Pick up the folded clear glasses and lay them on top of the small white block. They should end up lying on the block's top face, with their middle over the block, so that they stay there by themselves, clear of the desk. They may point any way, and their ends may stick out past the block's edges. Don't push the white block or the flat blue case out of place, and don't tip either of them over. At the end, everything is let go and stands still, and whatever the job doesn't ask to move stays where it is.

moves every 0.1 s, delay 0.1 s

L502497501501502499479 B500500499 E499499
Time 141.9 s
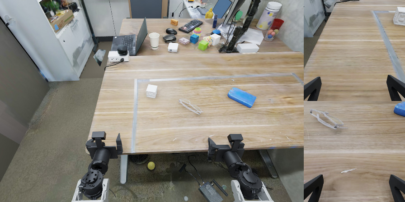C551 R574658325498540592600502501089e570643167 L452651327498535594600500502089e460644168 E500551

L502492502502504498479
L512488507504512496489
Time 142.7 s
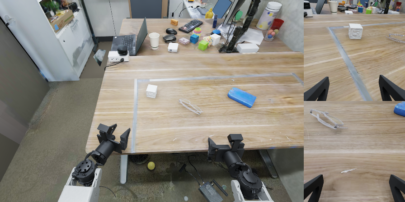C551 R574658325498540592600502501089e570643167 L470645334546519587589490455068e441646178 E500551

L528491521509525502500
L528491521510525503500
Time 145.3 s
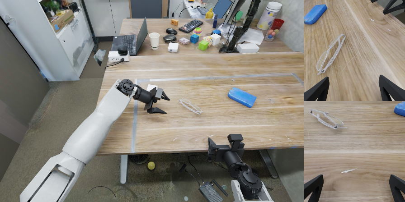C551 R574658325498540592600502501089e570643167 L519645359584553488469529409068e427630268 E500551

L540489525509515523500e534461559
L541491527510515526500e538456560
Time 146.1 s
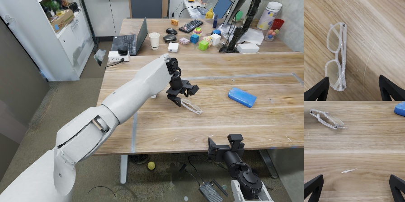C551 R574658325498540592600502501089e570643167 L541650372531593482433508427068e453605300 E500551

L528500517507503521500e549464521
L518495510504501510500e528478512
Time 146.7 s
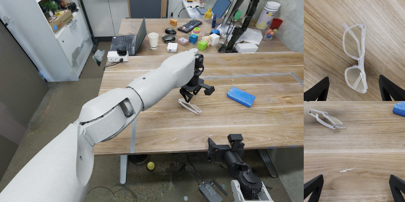C551 R574658325498540592600502501089e570643167 L549650376512598487430499428068e466595306 E500551

L502499500
L502499499
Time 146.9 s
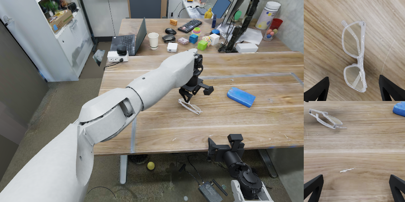C551 R574658325498540592600502501089e570643167 L549650376512598487430499428068e466595306 E500551

L502499500
hold
L503505497
L504511494500501500500
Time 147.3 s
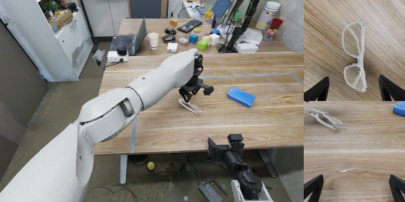C551 R574658325498540592600502501089e570643167 L549650376512599488430500428068e466595306 E500551

L504520493500502500500
L503524493
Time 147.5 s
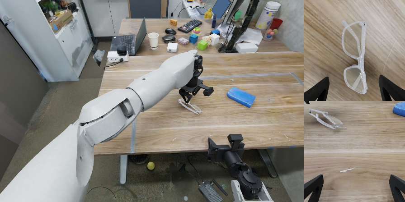C551 R574658325498540592600502501089e570643167 L549653376512599488430500429068e466596305 E500551

L503522494500502500500e500501499
L502514496e498497502
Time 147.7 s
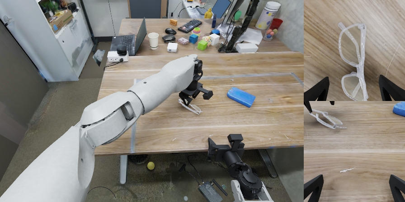C551 R574658325498540592600502501089e570643167 L550658374512599488429500429068e466598305 E500551

L500509499
L500503504
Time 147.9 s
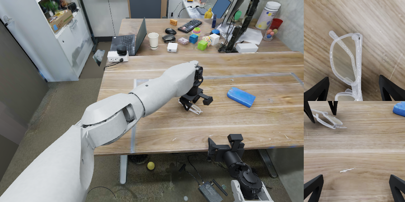C551 R574658325498540592600502501089e570643167 L550661372511599487428498430068e466598305 E500551

L501506503
L500508500
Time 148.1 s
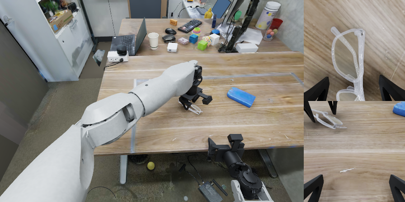C551 R574658325498540592600502501089e570643167 L549662374511599488429499430068e466598305 E500551

L501508500500501499500
L502508499e501497502
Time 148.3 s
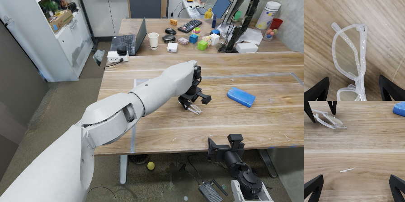C551 R574658325498540592600502501089e570643167 L549663374511599488429500430068e466598305 E500551

L502509498e502497502
L500505499
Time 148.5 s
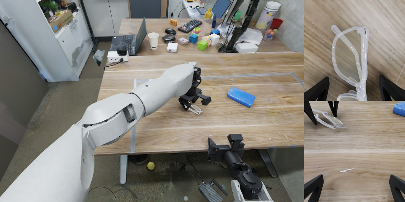C551 R574658325498540592600502501089e570643167 L550666373512598487428499430068e466598305 E500551

L499501502
hold
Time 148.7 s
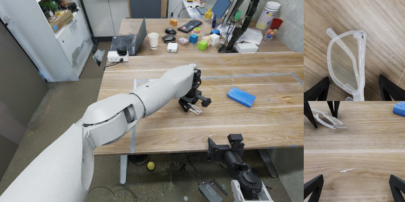C551 R574658325498540592600502501089e570643167 L550666373512598487428500430068e467598305 E500551

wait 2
L500500502500501500495
L501500502500501500495
L501500502500500501492
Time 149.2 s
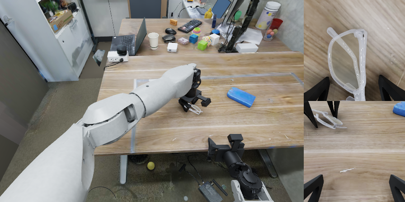C551 R574658325498540592600502501089e570643167 L550666373512598487428500431063e467597305 E500551

L501500502500500501492
L500499502500500500492
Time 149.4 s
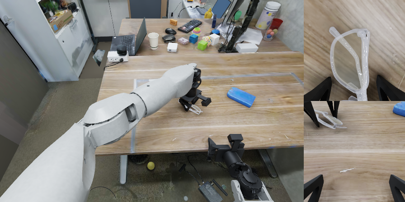C551 R574658325498540592600502501089e570643167 L550666374512598487428500430059e468597305 E500551

L500499500500500500492
L500500499500500500492
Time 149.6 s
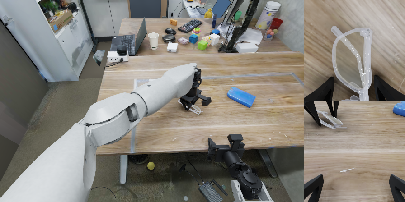C551 R574658325498540592600502501089e570643167 L551666374512599488428500430051e468597305 E500551

L500500499500501500492
L501499499500501500492
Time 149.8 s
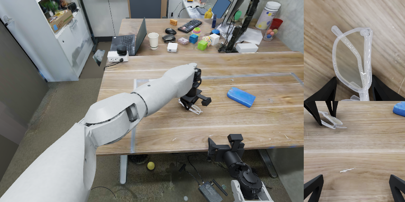C551 R574658325498540592600502501089e570643167 L551666374512599488428500430044e468597305 E500551

L501499499500500500492
L500500499500500500492
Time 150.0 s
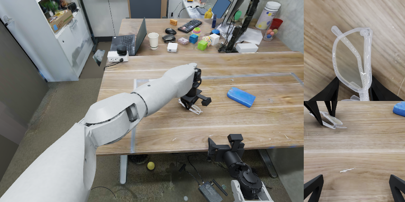C551 R574658325498540592600502501089e570643167 L551666374512599488428500431038e468597305 E500551

L500500500500500500492
L500500500500500500492
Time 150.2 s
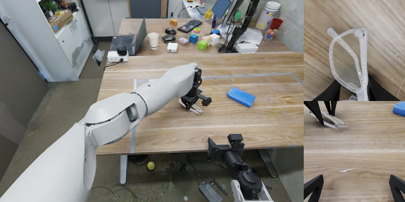C551 R574658325498540592600502501089e570643167 L551666374512599488428500431036e468597305 E500551

L500500500500500500495
L500500500500500500495
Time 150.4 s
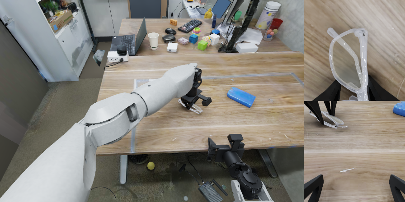C551 R574658325498540592600502501089e570643167 L551666374512599488428500431035e468597305 E500551

L500496500500500500506
L500492500
